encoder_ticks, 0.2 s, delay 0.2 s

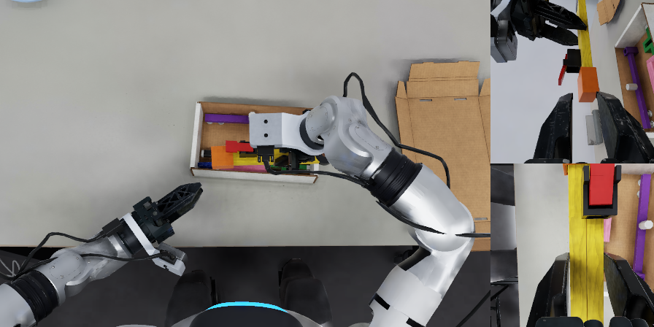R joints -98 -51 76 6 47 45 68, 302 -39 174, -1 41 -91, 100 4 1, 26. L joints -3 106 -36 -41 13 -11 30, 238 87 181, 63 -78 -9, -12 1 -99, 18. Camera 60 6 938, 28 1 -96, 3 -100 0
931,1472,2918,2114,2582,2561,2819,26,2009,3259,1642,1577,2197,1925,2392,18

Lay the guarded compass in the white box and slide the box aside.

1036,1460,2958,2209,2503,2383,2835,0,1950,3212,1666,1600,2041,1899,2171,18
